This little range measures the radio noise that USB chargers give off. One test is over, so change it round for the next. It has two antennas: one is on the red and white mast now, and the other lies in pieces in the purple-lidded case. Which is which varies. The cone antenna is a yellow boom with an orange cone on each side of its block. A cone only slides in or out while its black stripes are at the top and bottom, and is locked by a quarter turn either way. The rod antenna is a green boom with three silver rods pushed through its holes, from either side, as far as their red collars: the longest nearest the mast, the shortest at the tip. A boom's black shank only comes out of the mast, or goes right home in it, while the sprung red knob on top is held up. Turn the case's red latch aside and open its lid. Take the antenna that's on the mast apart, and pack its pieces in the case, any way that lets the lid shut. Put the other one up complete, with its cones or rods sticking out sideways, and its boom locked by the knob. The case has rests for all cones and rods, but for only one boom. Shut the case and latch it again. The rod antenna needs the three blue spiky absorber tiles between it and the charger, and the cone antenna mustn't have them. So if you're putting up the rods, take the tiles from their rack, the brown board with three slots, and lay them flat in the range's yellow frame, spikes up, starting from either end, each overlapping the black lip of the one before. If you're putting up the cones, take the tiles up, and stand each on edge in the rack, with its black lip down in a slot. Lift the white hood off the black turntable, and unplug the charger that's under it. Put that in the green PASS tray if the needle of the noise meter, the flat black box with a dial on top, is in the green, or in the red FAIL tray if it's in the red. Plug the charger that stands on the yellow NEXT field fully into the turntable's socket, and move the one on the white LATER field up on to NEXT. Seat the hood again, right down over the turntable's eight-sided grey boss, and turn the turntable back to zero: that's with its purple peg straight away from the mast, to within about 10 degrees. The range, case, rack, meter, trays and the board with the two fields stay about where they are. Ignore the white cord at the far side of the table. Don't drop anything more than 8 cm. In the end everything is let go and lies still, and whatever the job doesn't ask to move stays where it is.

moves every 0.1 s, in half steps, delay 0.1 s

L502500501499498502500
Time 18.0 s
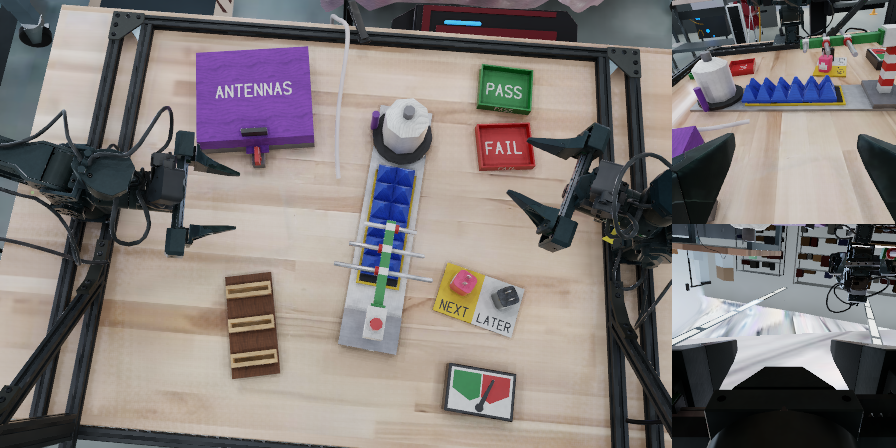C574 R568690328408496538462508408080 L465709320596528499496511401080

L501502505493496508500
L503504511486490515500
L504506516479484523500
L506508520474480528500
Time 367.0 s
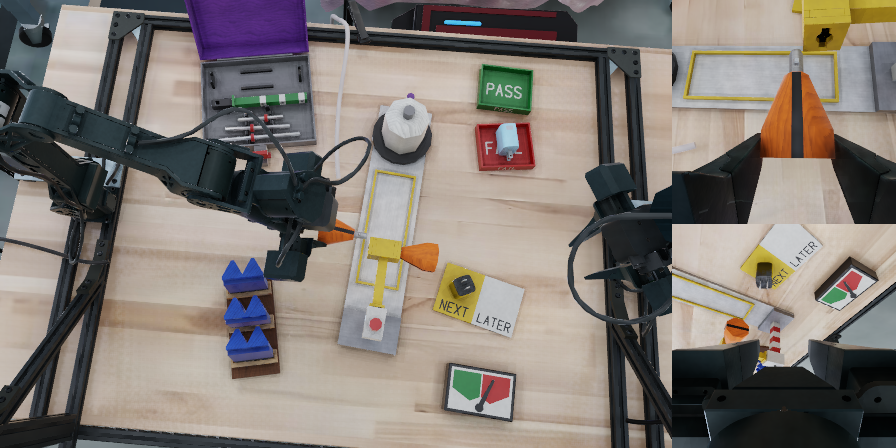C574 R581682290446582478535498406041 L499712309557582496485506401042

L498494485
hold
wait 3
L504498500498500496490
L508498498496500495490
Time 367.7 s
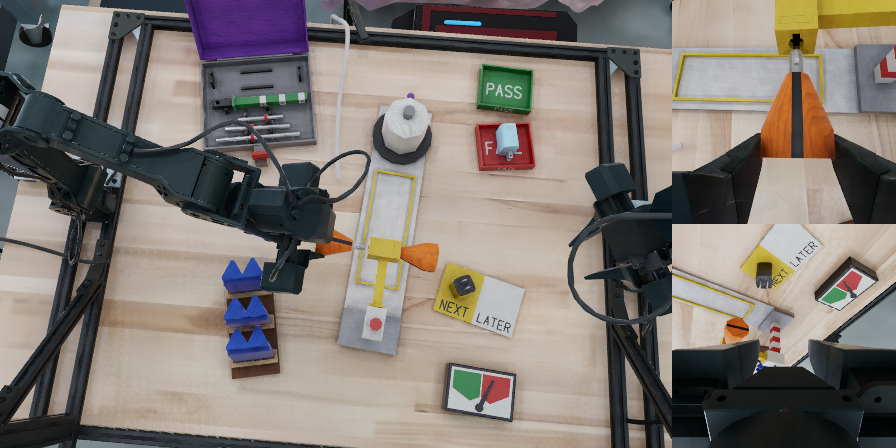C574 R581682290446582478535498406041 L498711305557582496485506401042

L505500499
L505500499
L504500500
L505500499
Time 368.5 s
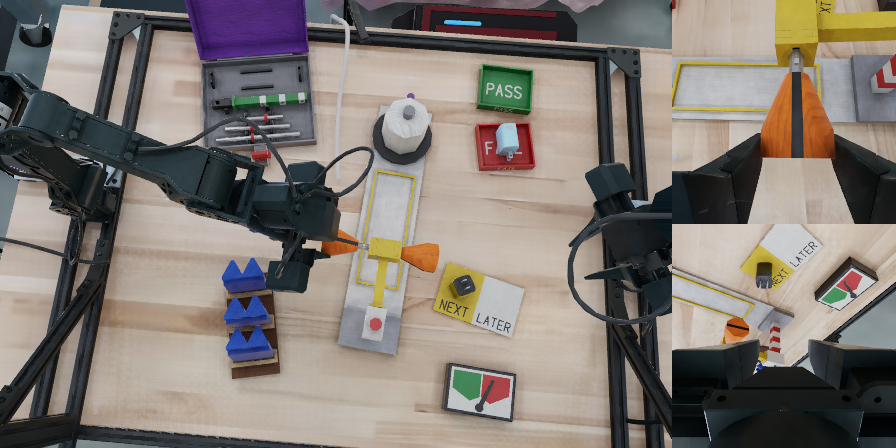C574 R581682290446582478535498406041 L501711304559581493484503401042

L506500501500504500490
L506500501
L507500500
L509500501500502500490
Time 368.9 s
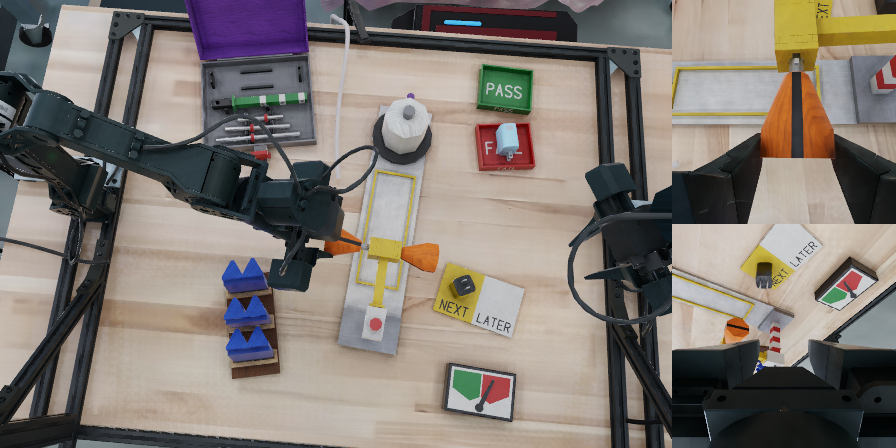C574 R581682290446582478535498406041 L502711304558581492482503402042

L509498501
L510498499
L507502500
L507500500
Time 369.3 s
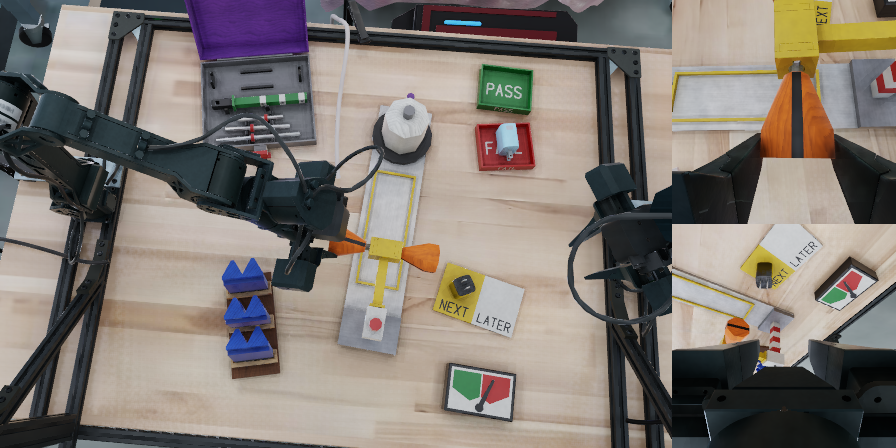C574 R581682290446582478535498406041 L503711304558581491481503402042

L508500498500502500490
L507500500
L507500500
L507500500
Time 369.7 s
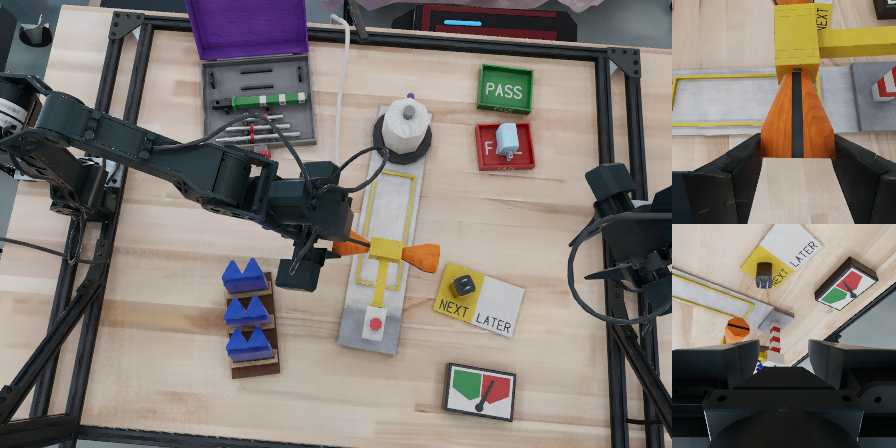C574 R581682290446582478535498406041 L505711304558581491480503402042

L507500497
L507500500
L507500500
L504500498
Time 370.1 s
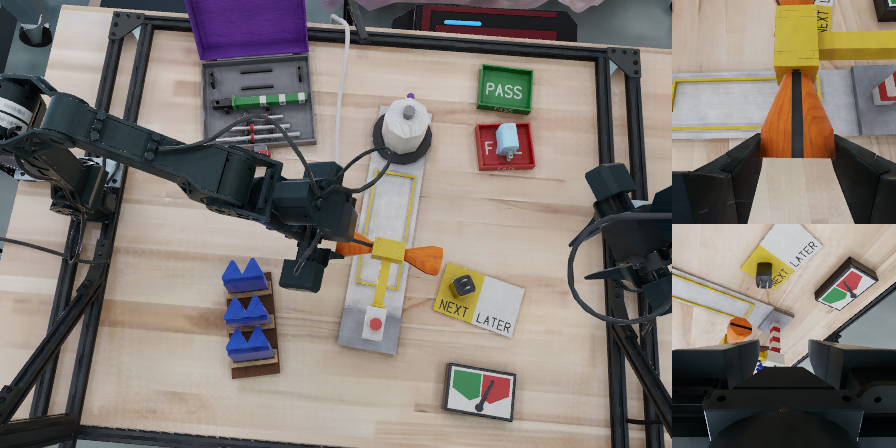C574 R581682290446582478535498406041 L506711304558581491480503402042

L500500500
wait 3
L499500497484502504490
L499500497470502507490
L501500498460502508490
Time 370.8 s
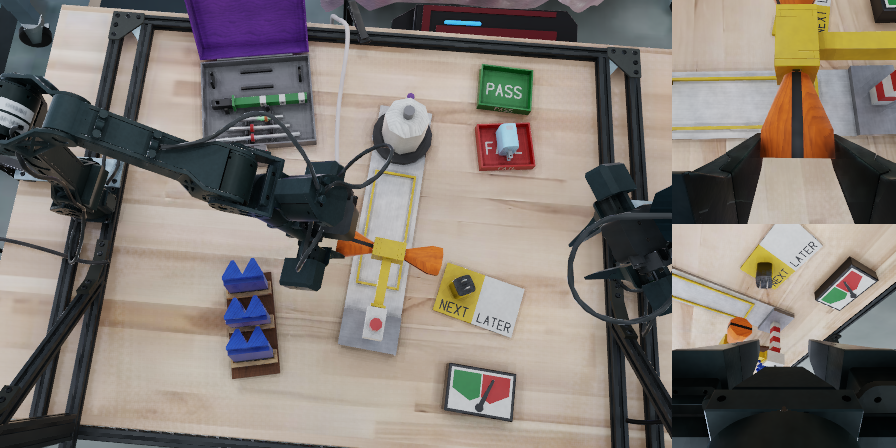C574 R581682290446582478535498406041 L506711304557581486480497402042

L499500497460502508490
L499500497460502508490
L499500497462502510490
L501500498462502510490
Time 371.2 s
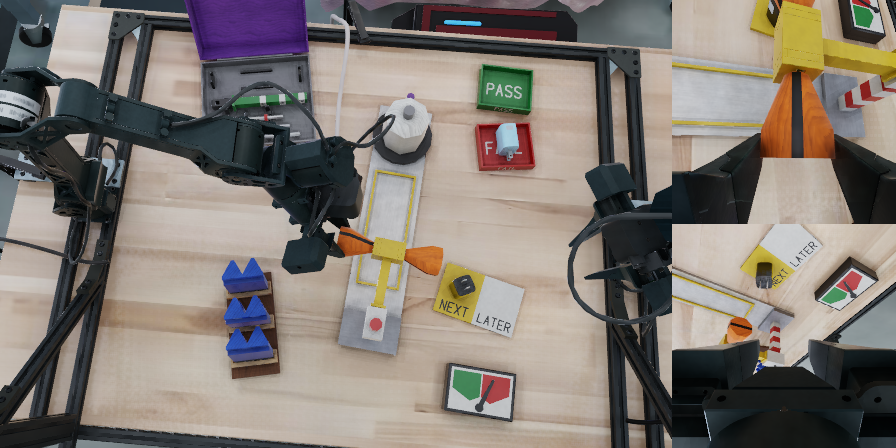C574 R581682290446582478535498406041 L506711304552578466480472406042

L499500497460502508490
L499498497460502508490
L499498497462502510490
L501498498462502510490
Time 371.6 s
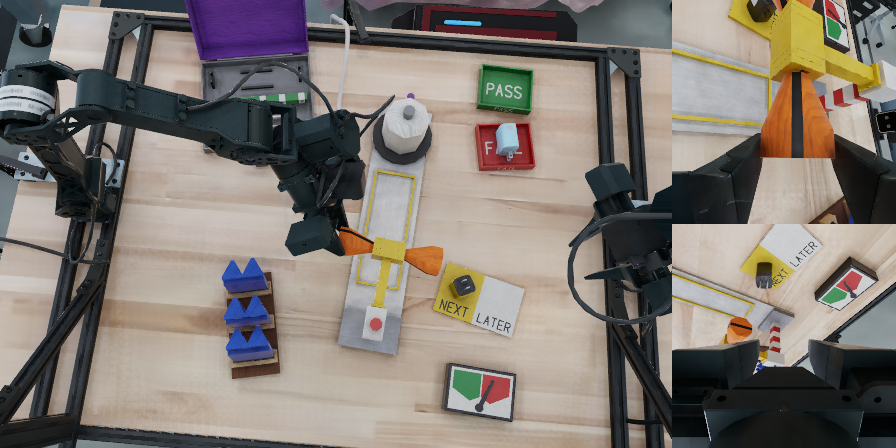C574 R581682290446582478535498406041 L506711303547567443484443419042

L501498498460500508490
L499498497460502508490
L501498498460502508490
L500498500460502508490
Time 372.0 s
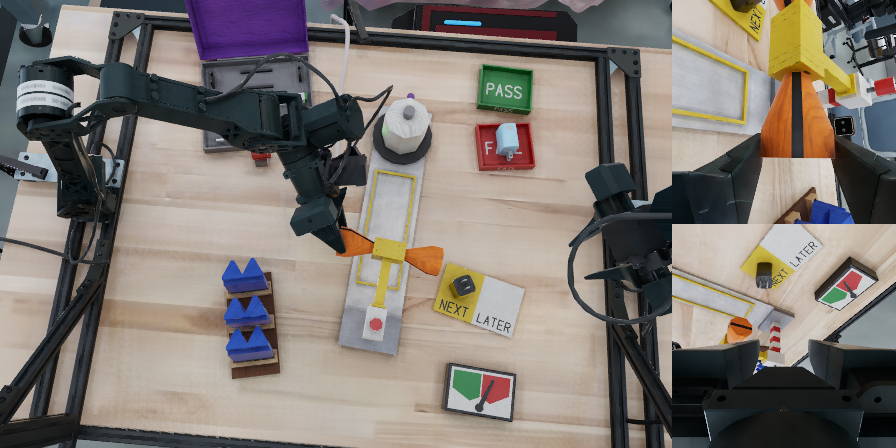C574 R581682290446582478535498406041 L506711302543552426488422438042

L500498500460502508490
L501498498462502510490
L501498498462502510490
L500498500460500508490
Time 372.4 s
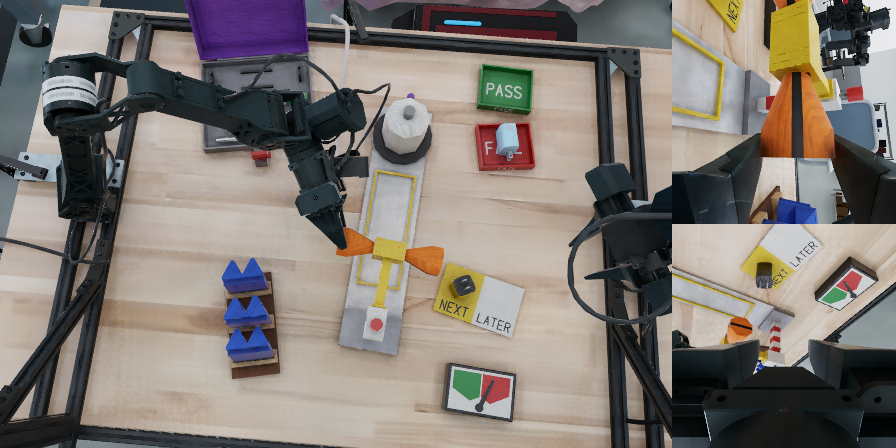C574 R581682290446582478535498406041 L506711302540532414493408462042

L500498500460500508490
L499498502460502508490
L500496500462502510490
L500498500477500507490
